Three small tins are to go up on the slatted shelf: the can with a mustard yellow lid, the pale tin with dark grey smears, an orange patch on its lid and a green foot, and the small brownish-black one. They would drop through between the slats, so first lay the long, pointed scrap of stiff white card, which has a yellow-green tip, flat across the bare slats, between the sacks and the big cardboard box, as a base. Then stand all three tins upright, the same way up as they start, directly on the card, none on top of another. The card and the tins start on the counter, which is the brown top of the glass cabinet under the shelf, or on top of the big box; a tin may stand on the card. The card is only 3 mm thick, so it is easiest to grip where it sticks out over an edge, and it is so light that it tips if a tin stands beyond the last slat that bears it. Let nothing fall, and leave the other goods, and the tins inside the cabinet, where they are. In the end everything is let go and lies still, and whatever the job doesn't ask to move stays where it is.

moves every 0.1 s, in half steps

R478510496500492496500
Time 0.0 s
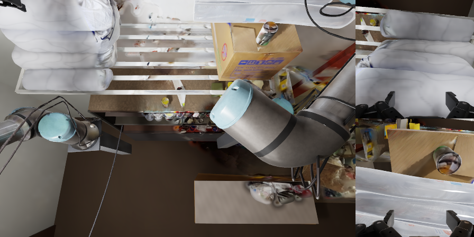C574 R614608401497586551400501492087 L356612384497587549400501493088

R456522495499484492500
R423538488499470484500
R397552484500460480500
R366568473500446474500
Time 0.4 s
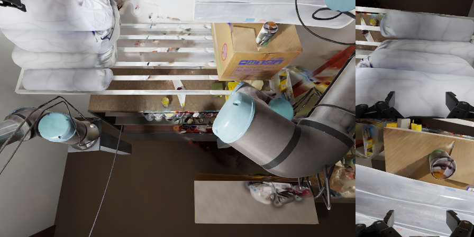C574 R606612400497586550402507482087 L356612384497587549400501493088

R344582468502438470500
R329592459503430466495
R319600452505424466495
R318606444505422464493
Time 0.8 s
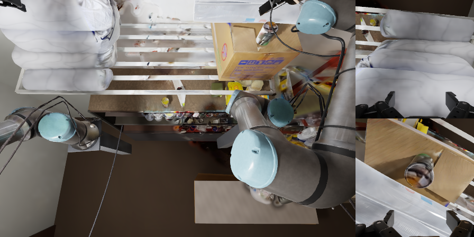C574 R586623396494587550412519456086 L356612384497587549400501493088

R316612437505420464490
R321616432507420464500
R325622428507418466500
R331630425507420466500
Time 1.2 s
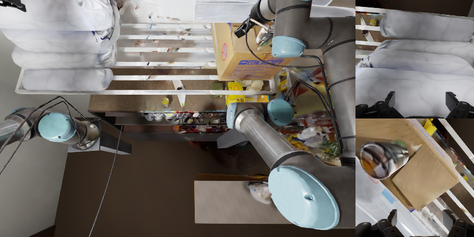C574 R565636388490587549435532431078 L356612384497587549400501493088

R338634421507420466500
R346642416507422466500
R353648410507422466500
R361654405507424466500
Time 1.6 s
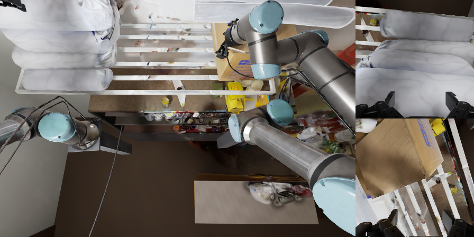C574 R546653379486587547466541415077 L356612384497587549400501493088

R369658402507424464500
R378660396507426464500
R384662393507426464500
R390664387507426464500
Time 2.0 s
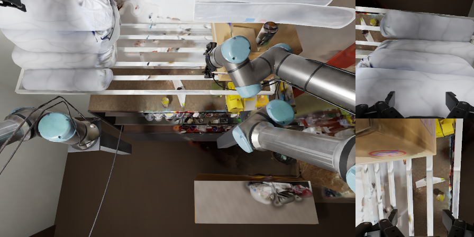C574 R530672367485588545500545411077 L356612384497587549400501493088

R397664386507426464500
R403668384509428465500
R407670382509428465500
R413674385511430465500
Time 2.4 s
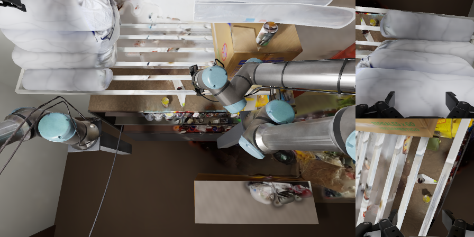C574 R518692354485589543533545417078 L356612384497587549400501493088

R419678387513430463500
R424684398515434463500
R429692408517436463500
R435700431519442463500
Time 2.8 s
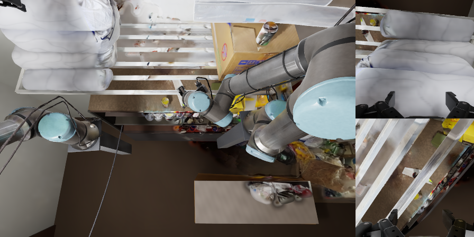C574 R508714342486589544561542433078 L356612384497587549400501493088

R438706449521446464500
R444712472525452464500
R449716488527456464500
R456720505529460466500
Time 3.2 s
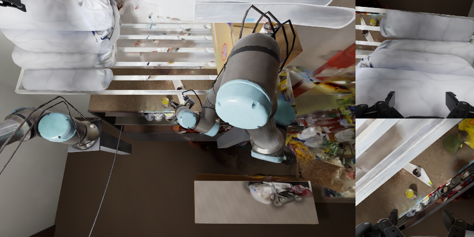C574 R501739338490586550579537452078 L356612384497587549400501493088

R461722515531462468500
R468722524532464470500
R472722528534466473500
R477722532534468475500
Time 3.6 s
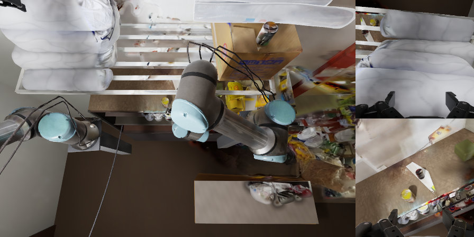C574 R496765340492580559590531469078 L356612384497587549400501493088

R481722535536470477500
R487722537538472479500
R493722540538472479500
R499720542540474481500
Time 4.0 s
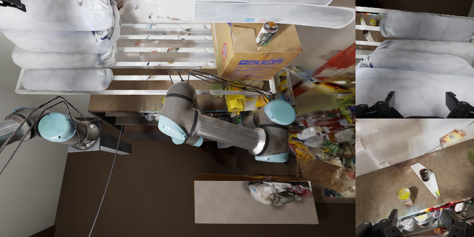C574 R494791345492571570595526485078 L356612384497587549400501493088

R505720544540474481500
R512718549542476481500
R518716556544478481500
R527702564543482483500
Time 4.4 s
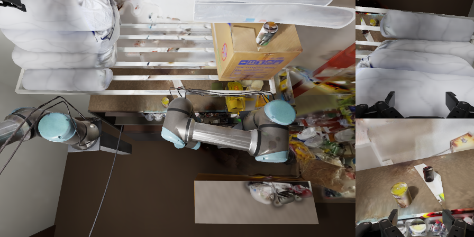C574 R494818351489559580598520499078 L356612384497587549400501493088

R536688575543486483500
R543658590541492485500
R548634600537498485500
R551600622533504485500
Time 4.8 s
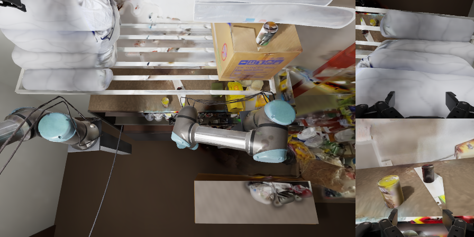C574 R497838362488545588599513507078 L356612384497587549400501493088

R551574642529510484500
R546546658523516484500
R539524668519518483500
R528504661515518485500
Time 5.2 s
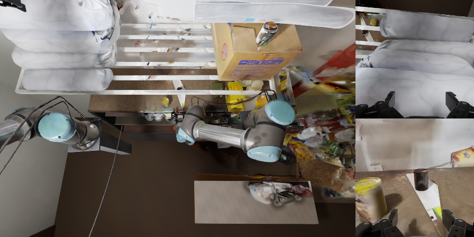C574 R502845380496536593600506502078 L356612384497587549400501493088

R516492652511518487500
R510486629509514489500
R505484613507512490500
R504488579504508494500
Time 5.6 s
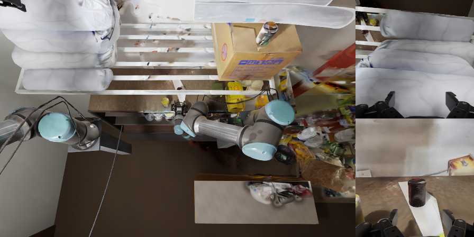C574 R504844396503532595600501496078 L356612384497587549400501493088

R502492550502506496500
R502496526
R501500512
R502500506
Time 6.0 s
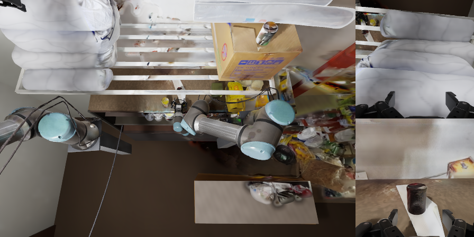C574 R504843400506531595600500494078 L356612384497587549400501493088

hold
hold
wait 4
R499504516498498500500
R498506532496498500500
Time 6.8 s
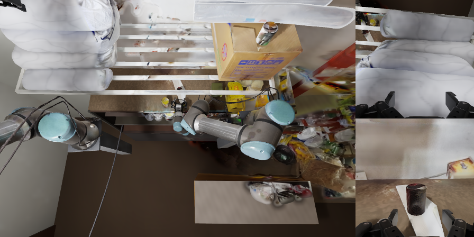C574 R504843401506531595600500494078 L356612384497587549400501493088

R496510554494498502500
R496512572492500501500
R498514582490500501500
R499514590488500501500
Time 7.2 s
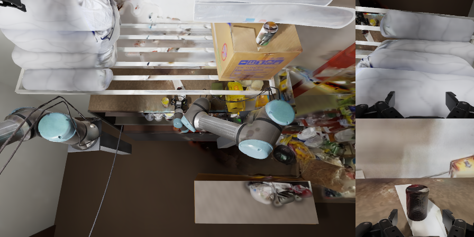C574 R504845409506535594600500494078 L356612384497587549400501493088

R499512588490500501500
R497510586490500501500
R499506570492500501500
R497504558494500502500
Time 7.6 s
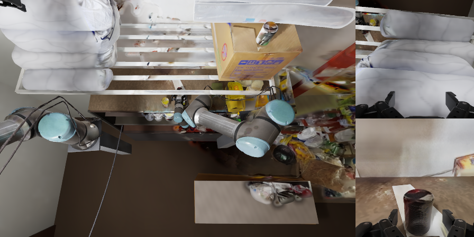C574 R505846418506539592600500494078 L356612384497587549400501493088

R497502540
R496500528
R497498518498498500460
R497498510500498500460
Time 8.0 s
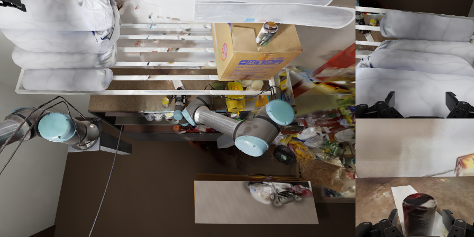C574 R505847422506540592600500494078 L356612384497587549400501493088

R497498508500498500460
R496498506
R496498504500500502460
R498498502500500500460
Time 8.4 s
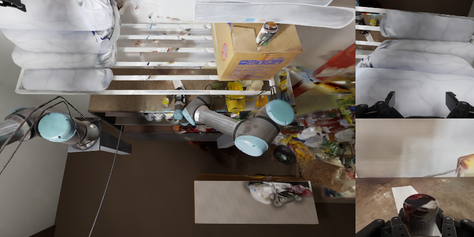C574 R504847423505540592600500495053 L356612384497587549400501493088

R498498500500500500460
R500498500500500500460
R499484486506502500490
R498468470512502499490
R497458436518502499490
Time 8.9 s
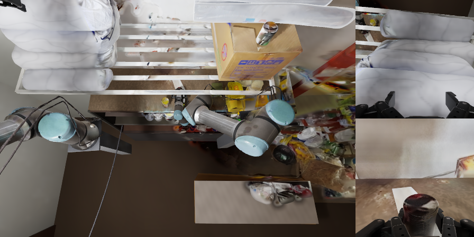C574 R504845421505538592600500494053 L356612384497587549400501493088

R493452405520500500490
R494456367520494500490
R495462337520488502490
R480468316516478503490
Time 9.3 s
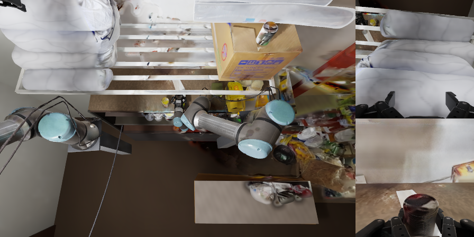C574 R503840407503530595600500496053 L356612384497587549400501493088

R465474301512468505490
R444476295506458502490
R426474296500452502490
R413462309492452499490
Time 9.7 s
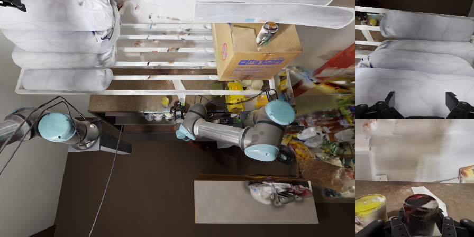C574 R497837383488527595599502512053 L356612384497587549400501493088

R406454320488452497490
R406430344484458495490
R408412362483464493490
R417378383485470493490
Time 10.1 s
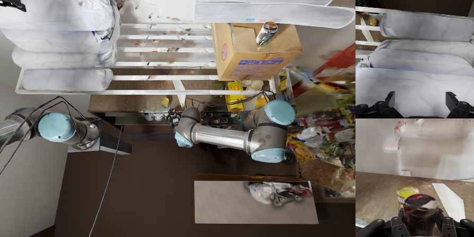C574 R485829364472533590596501530053 L356612384497587549400501493088

R424350398485474493490
R437324413487480493490
R448306424489484493490
R461294435490488495490
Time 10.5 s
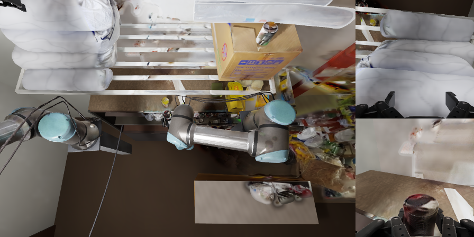C574 R477810353465539585592500538053 L356612384497587549400501493088

R472286442492492495490
R484282447494494498490
R492280451496496498490
R502278454
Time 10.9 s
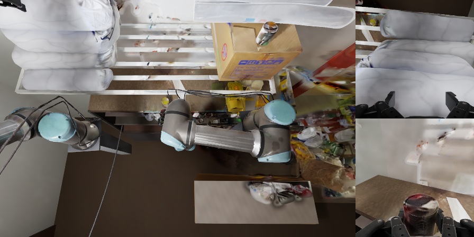C574 R474784347463542583591500541053 L356612384497587549400501493088

R509278457
R517278459
R525278462500498500490
R533280466
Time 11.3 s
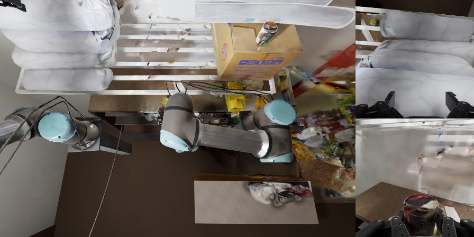C574 R475757342462543582591500541053 L356612384497587549400501493088

R539280469
R546280476
R554282482502502500490
R562284497
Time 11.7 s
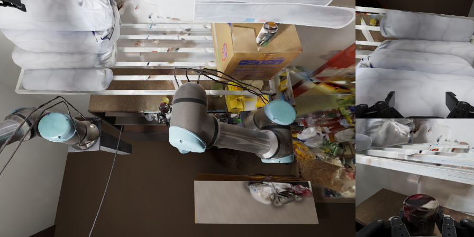C574 R479731339462542582591500542053 L356612384497587549400501493088

R567288509502506500490
R575296536502510500490
R580302556502514500490
R586314585502518500490
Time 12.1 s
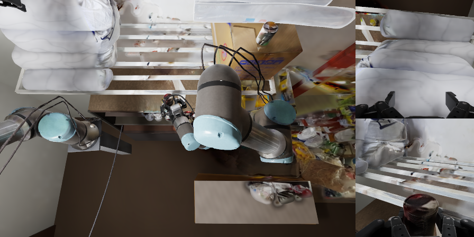C574 R487705342465542584592500538053 L356612384497587549400501493088

R588324603502522500490
R591336619502524500490
R594346632502526500490
R597354640502528498490
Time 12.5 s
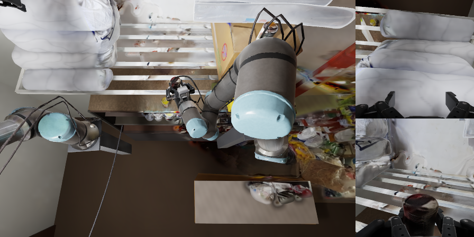C574 R498685356473541587596501529053 L356612384497587549400501493088

R599362644502528498490
R595372640500528498490
R594382634500526500490
R585396621500524500490
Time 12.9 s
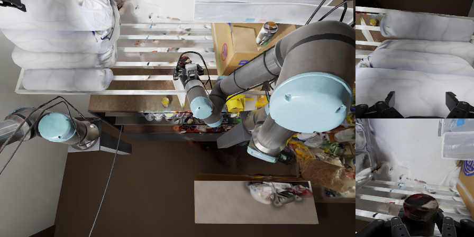C574 R509669373483541590598500518053 L356612384497587549400501493088

R578408608500520500490
R567422590500518500490
R556434577500514500490
R540454553500510500490
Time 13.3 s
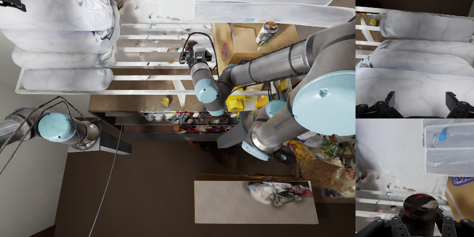C574 R518659384490541591599500510053 L356612384497587549400501493088

R525470534500506500490
R513484519
R505492510
R502496504
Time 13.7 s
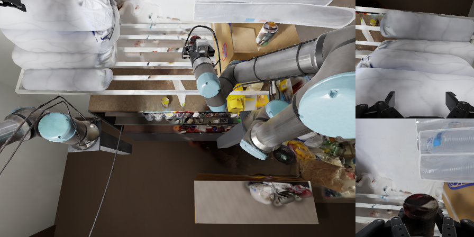C574 R520656388492541591600501508053 L356612384497587549400501493088

hold
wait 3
L518518499498502500500
L536536501494502500500
L564564499490504501494
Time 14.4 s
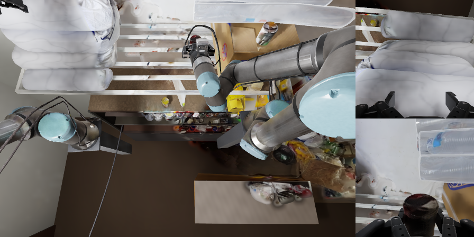C574 R520656388492541591600500508053 L357614384498588548400501494088

L587586497488504501494
L613610493486506503487
L633630490484508503487
L648642483482508505486
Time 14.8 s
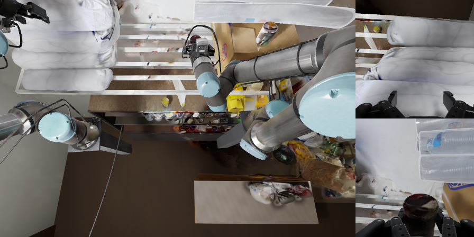C574 R520656388492541591600500508053 L370626384498590543400500496079

L658650478482508505487
L663654473483508507486
L665656467483508509488
L666656459485506511493
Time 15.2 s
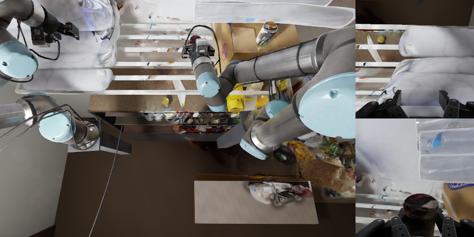C574 R520656388492541591600500508053 L389644381497593536400498499066

L664654453487506511494
L663652445489506511500
L661650438491506513500
L660650430493506513500
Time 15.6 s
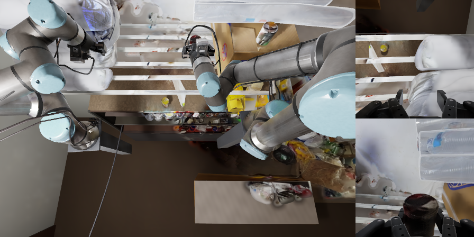C574 R520656388492541591600500508053 L409662375494595531400493502063

L658648424495506514500
L655648418497504514500
L653646412499504514500
L650646407503504514500
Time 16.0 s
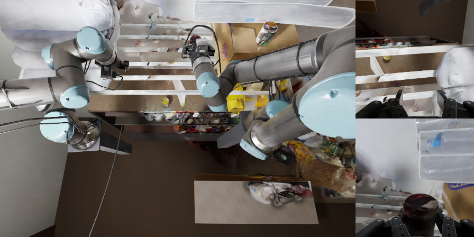C574 R520656388492541591600500508053 L429680366489595530401487504063

L648646403505504514500
L644648401507504515500
L640650399509502513500
L636656404511502513500
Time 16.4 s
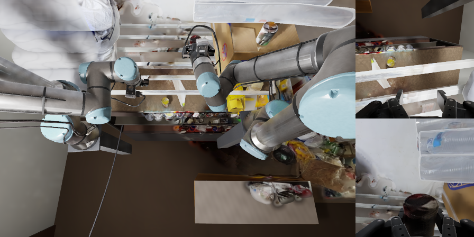C574 R520656388492541591600500508053 L446697355484593532402481505063

L634662408513500511500
L630672424517500511500
L629678440519498510500
L623688463521496508500
